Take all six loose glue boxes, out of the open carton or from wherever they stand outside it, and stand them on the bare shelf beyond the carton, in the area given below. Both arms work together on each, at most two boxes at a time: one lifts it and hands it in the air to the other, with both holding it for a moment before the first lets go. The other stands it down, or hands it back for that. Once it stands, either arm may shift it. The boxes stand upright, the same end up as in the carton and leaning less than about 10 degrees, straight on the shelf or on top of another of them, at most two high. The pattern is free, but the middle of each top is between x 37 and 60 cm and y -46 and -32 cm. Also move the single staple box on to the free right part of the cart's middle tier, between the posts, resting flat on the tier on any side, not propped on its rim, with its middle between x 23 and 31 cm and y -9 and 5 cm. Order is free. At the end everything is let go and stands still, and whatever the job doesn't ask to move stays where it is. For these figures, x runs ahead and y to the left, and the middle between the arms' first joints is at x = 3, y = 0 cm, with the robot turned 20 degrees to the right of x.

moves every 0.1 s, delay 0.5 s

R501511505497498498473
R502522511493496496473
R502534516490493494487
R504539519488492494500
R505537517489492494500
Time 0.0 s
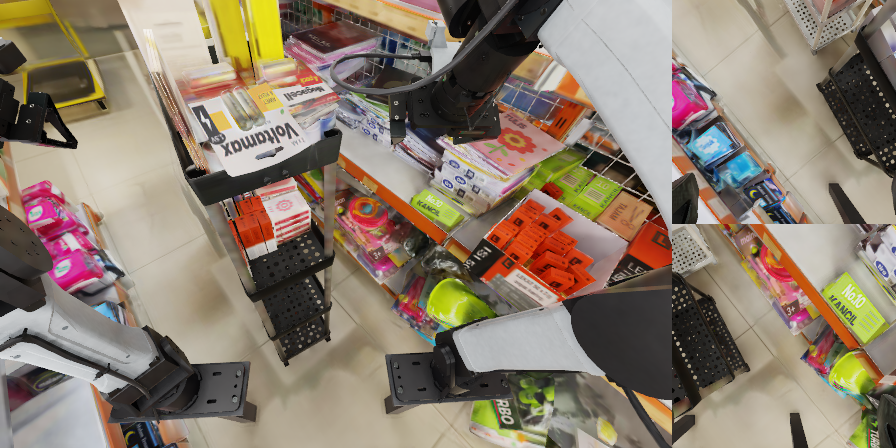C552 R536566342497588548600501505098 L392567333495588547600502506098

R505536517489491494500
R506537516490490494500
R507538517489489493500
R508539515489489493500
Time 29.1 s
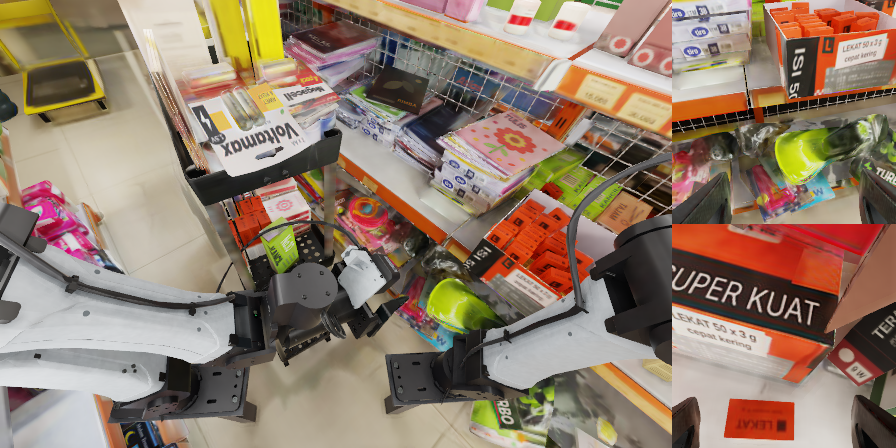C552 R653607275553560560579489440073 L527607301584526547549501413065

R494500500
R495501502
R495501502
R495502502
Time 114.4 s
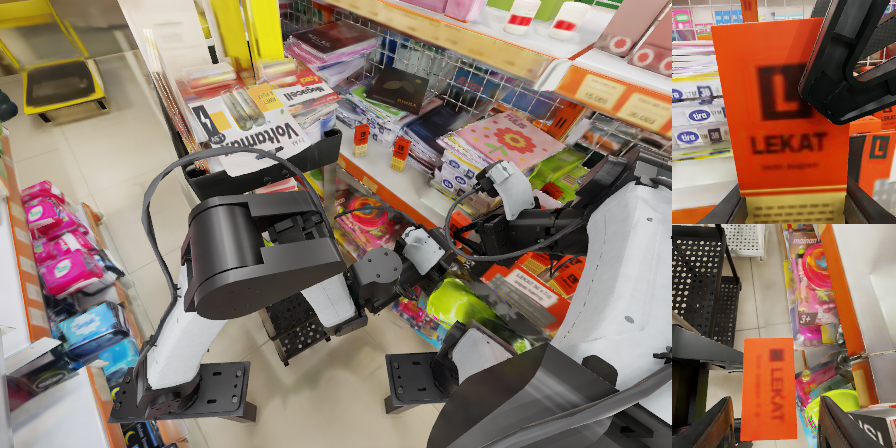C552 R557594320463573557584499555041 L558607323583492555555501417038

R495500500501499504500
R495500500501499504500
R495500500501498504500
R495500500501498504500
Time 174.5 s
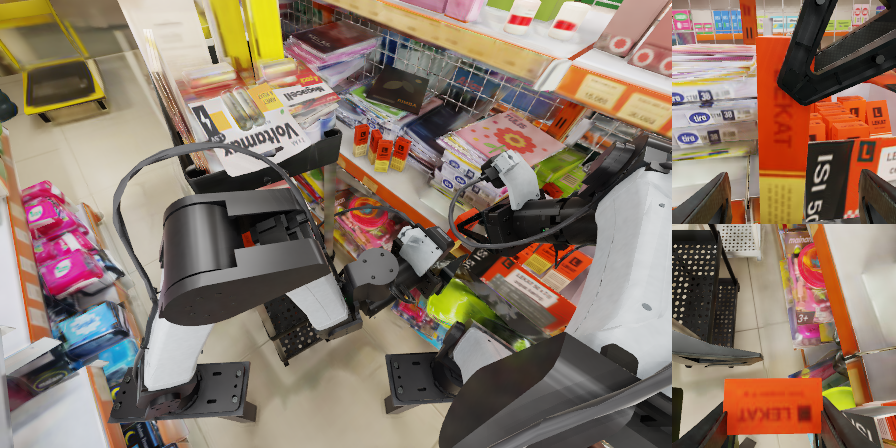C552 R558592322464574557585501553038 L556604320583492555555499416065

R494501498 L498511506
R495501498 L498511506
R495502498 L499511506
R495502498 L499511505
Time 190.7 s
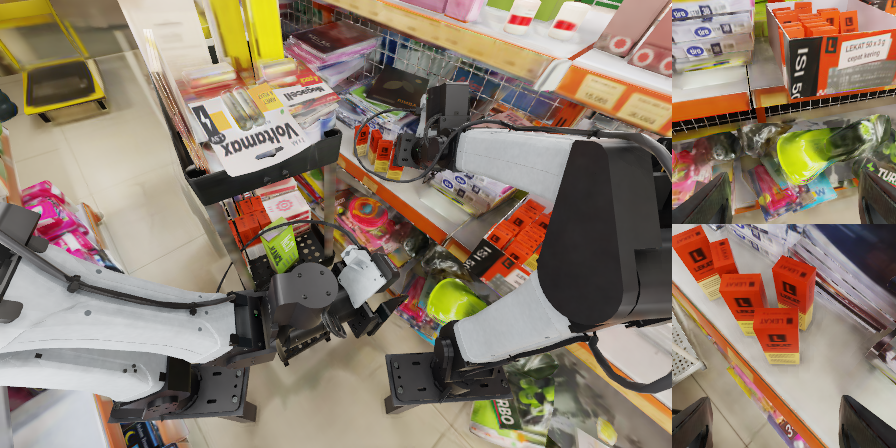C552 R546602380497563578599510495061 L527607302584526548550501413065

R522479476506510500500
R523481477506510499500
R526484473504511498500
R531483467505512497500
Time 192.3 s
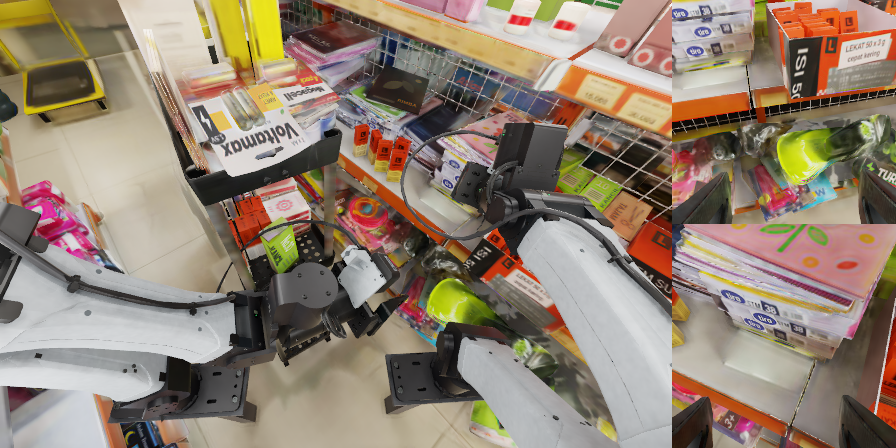C552 R575593346533554578590507457061 L527607302584526548550501413065

R525501494501505496500
R524504500501500498500
R529501506504497499500
R533503508504495500500
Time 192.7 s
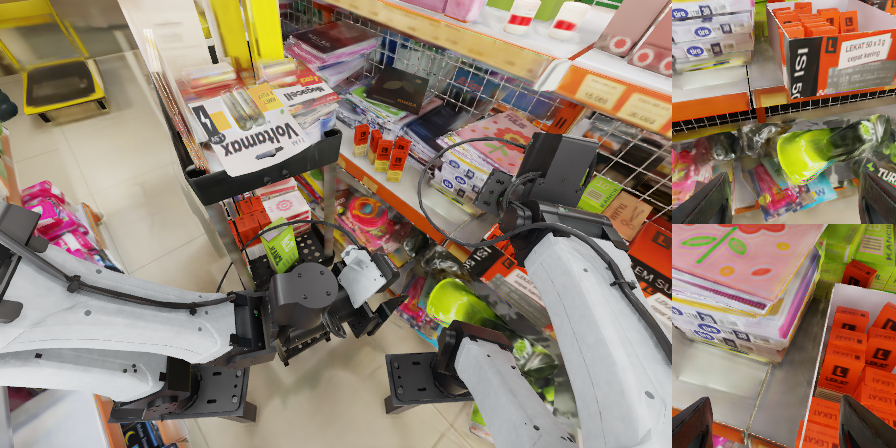C552 R586592340545551573584504446061 L527607302584526548550501413065

R529504512504488501500
R528499516506483502500
R518496515506482501500
R515489523507484500500
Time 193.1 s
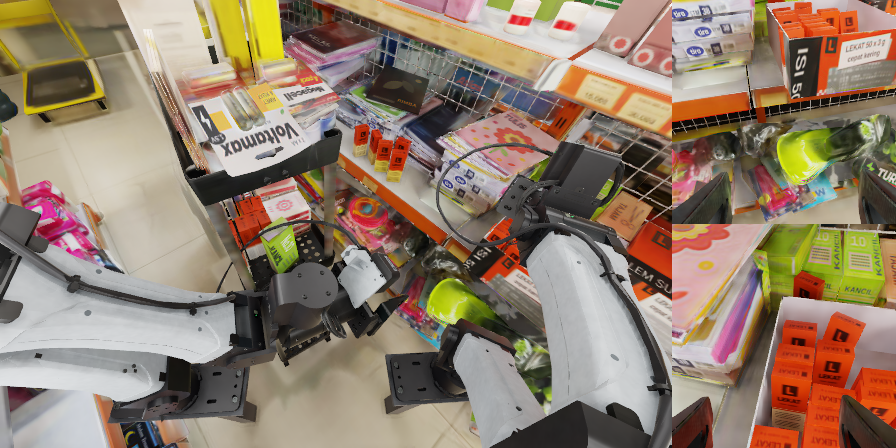C552 R598593338555547569577503436061 L527607302584526548550501413065

R519481530508486497500
R528483533506489498500
R520482523505492497500
R518484524503496496500
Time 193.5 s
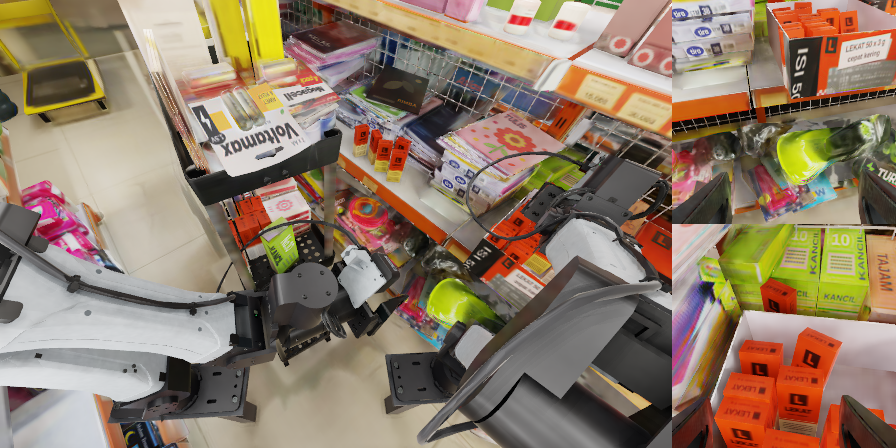C552 R612600340552549570578507438061 L527607302584526548550501413065

R518484526502500495500
R521487528501502496500
R518488524500503496500
R515485518502503496500
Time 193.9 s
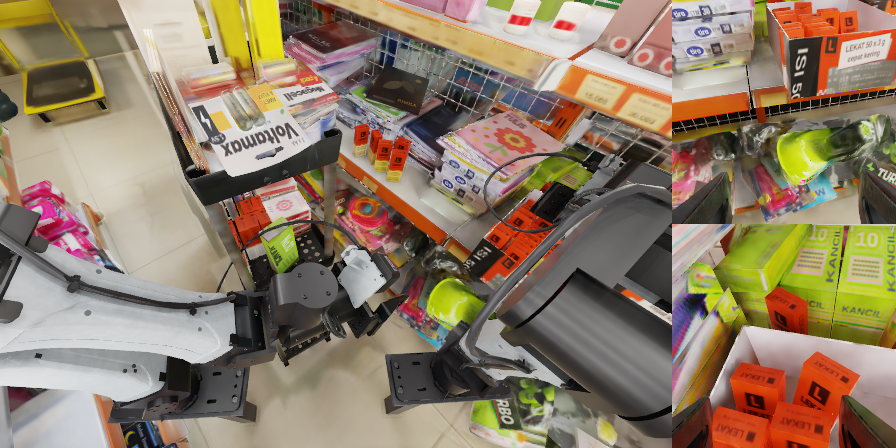C552 R619603347543549576583512445061 L527607302584526548550501413065

R514482516503503496500
R513482516503502496500
R512481516503502496500
R511481515504501496500
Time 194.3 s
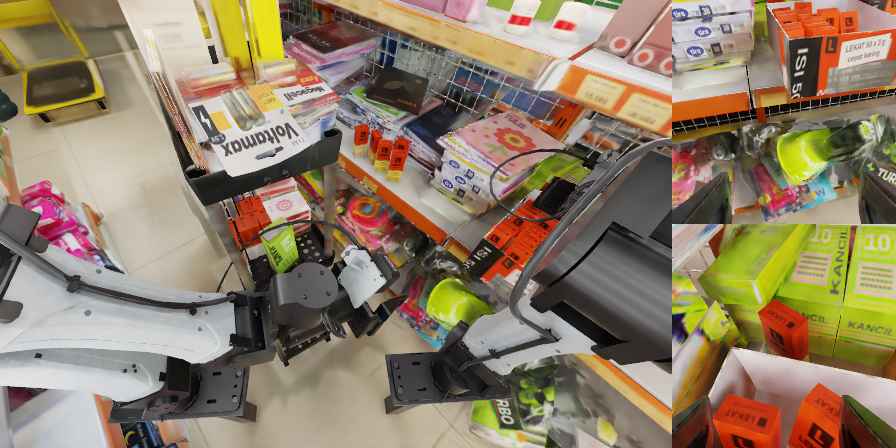C552 R624606353542552575583512445061 L527607302584526548550501413065

R510480515504501496500
R510481515504501497500
R509481515504500497500
R509481513504500497500
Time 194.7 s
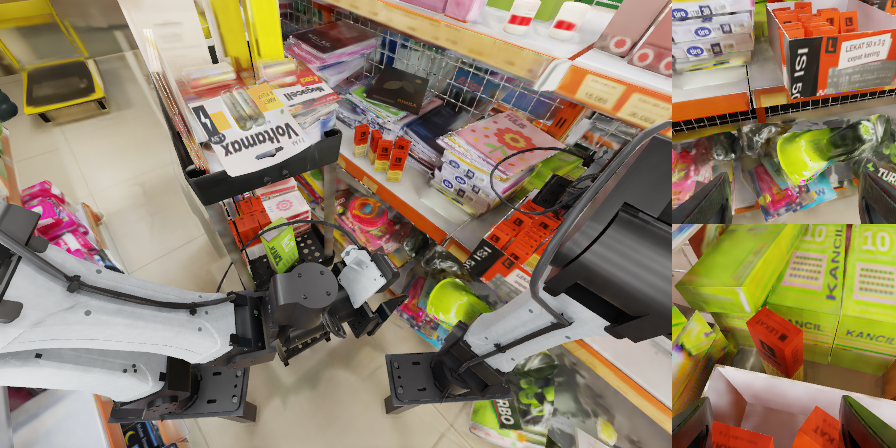C552 R627608357545553572581510442061 L527607302584526548550501413065

R507480511504500497500
R506479510504500497500
R505478509504499497500
R504479509504499497500
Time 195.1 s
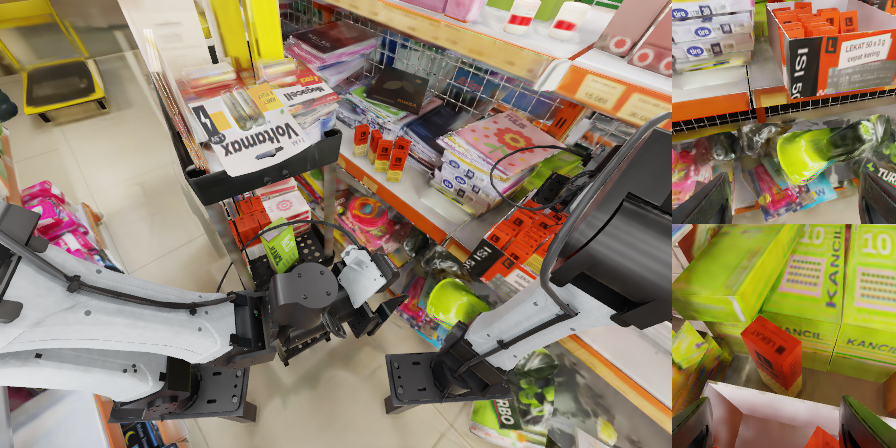C552 R629609359546554570580509441061 L527607302584526548550501413065

R503480508504499497500
R503481508504499497500
R503481508504499497500
R503481508504499497500
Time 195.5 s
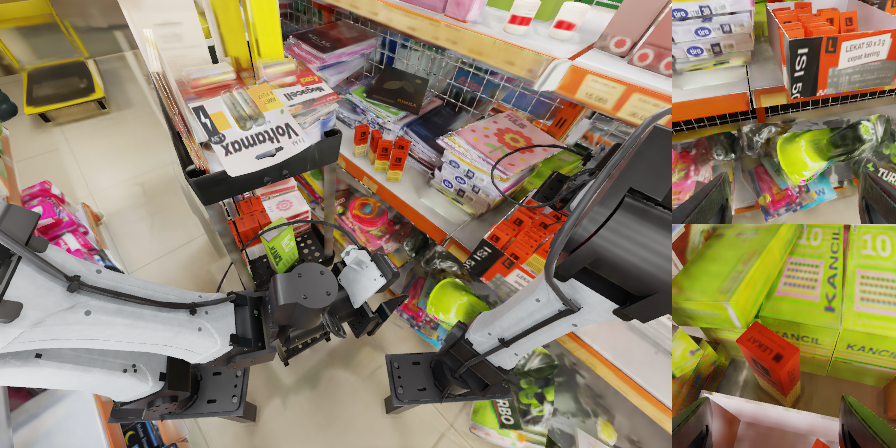C552 R630609360547554570580509440061 L527607302584526548550501413065

R503481508504499497500
R503481508504499497500
R503483507504499498500
R502488504503499498500
R500492502
R500494501
R500495501
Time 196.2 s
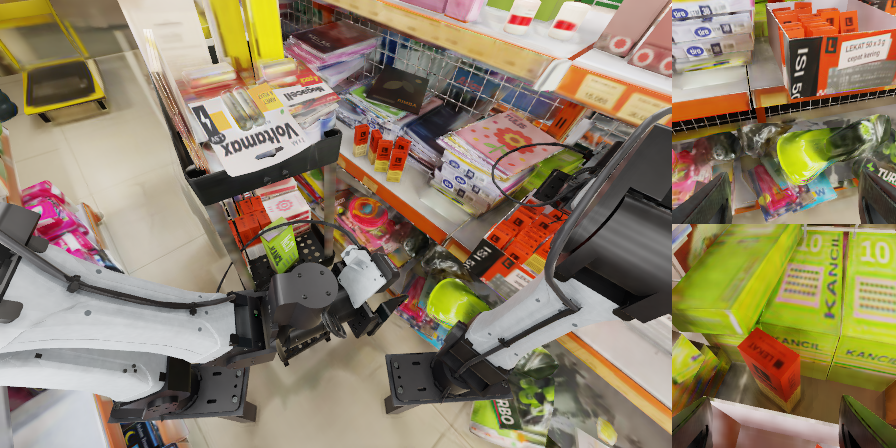C552 R630608361547553570580509440061 L527607302584526548550501413065

R500495501
R500495501
R500495501
R500495501
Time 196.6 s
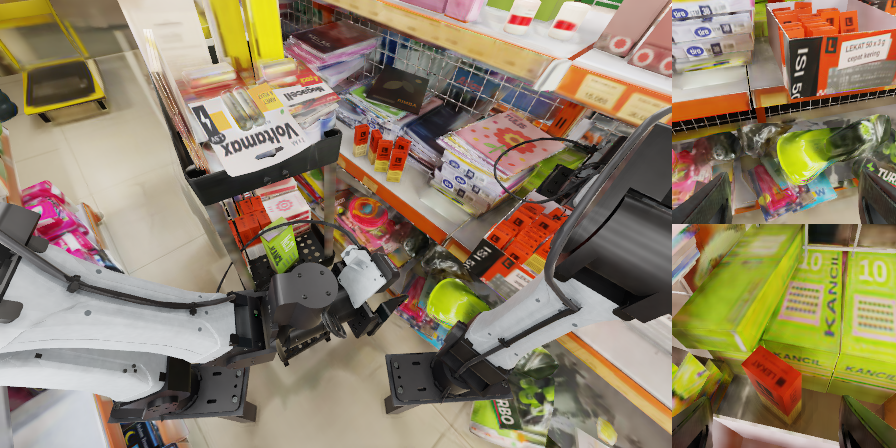C552 R631606362548551571580508440061 L527607302584526548550501413065

R500495501
R500495501
R500496501
R500496501
R500496501
R500496501
R502500506498501501495
R505504511495502503495
R507509514492502504494
R507515511491503504500
R507515509492504503500
R506513507493504503500
R505511504494503502500
R505510503495503502500
R505510503495503502500
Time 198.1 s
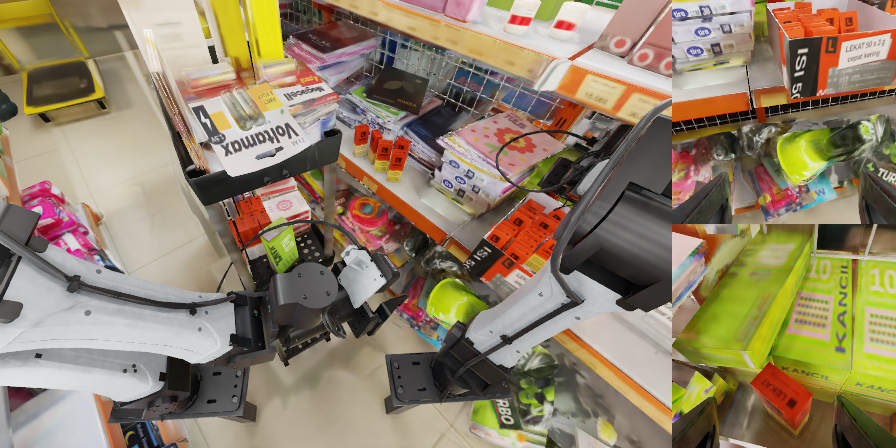C552 R632605366546555569580508440055 L527607302584526548550501413065

R505512504494503503500
R504512504494503503500
R503511503496502502500
R502509500497502501500
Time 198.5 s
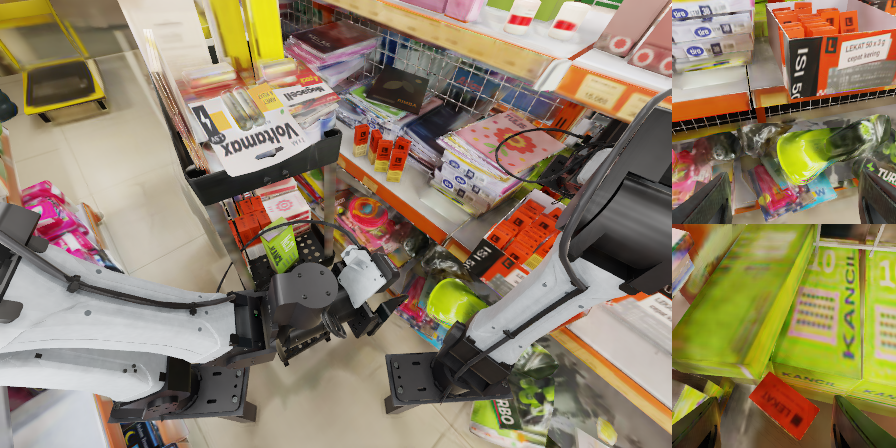C552 R634607369546560565579506438054 L527607302584526548550501413065

R501508498497502501500
R501507498498502501500
R501507499
R501508499
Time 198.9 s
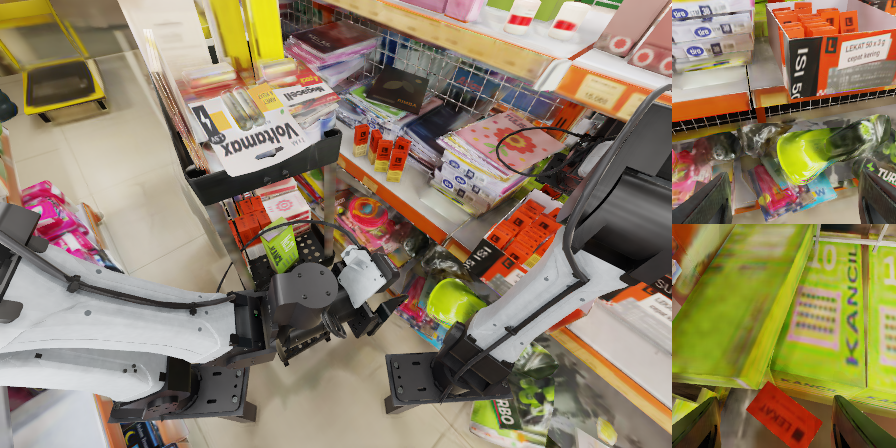C552 R635609371546563562578505437054 L527607302584526548550501413065

R501508499
R501508499
R500507499
R501507499
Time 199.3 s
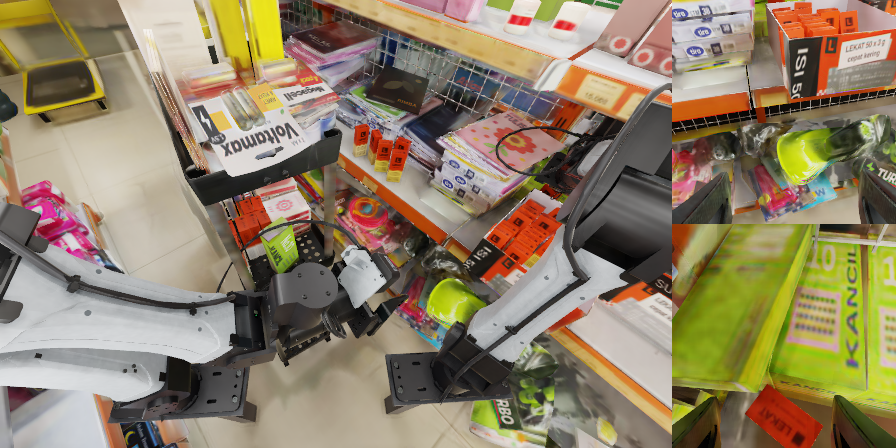C552 R635609371547564561577504436054 L527607302584526548550501413065

R500506499
R500505499
R500505499
R500505499
R500505499
R500505499
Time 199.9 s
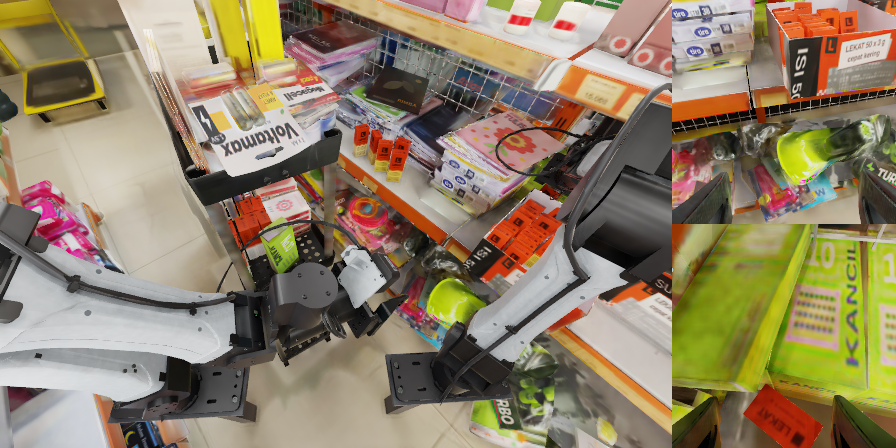C552 R635609371547564561577504436054 L527607302584526548550501413065

R500505499
R500504499
R500503499
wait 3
R500503500
R501506500499500501500
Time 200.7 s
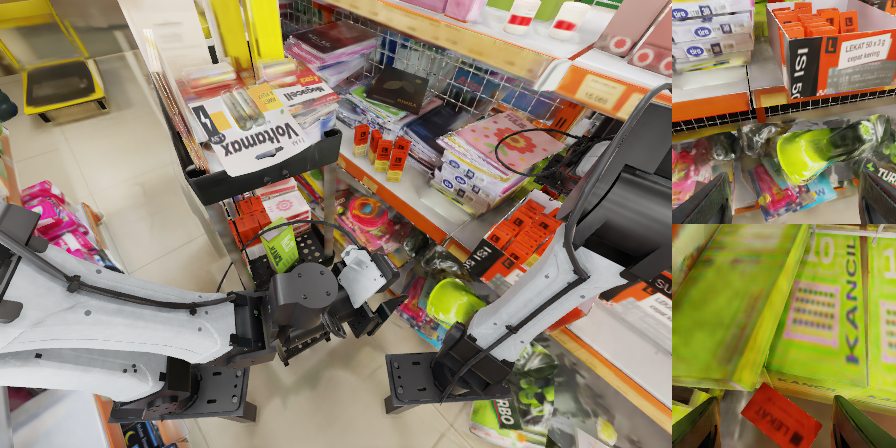C552 R635610371547565560576504436054 L527607302584526548550501413065

R501509499498500501500
R501510500
R501506499499500501500
R500506500
R500507500499500501500
R500508500
R500508500498500501500
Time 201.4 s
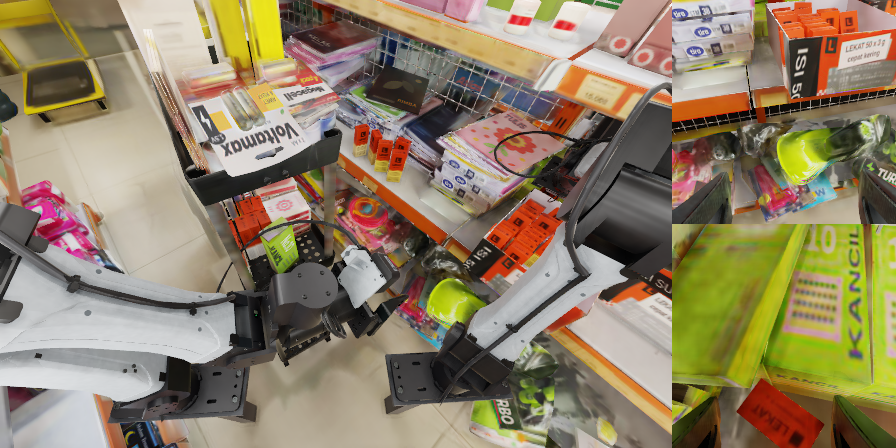C552 R635613371546566559576504435054 L527607302584526548550501413065

R500504500
hold
hold
hold
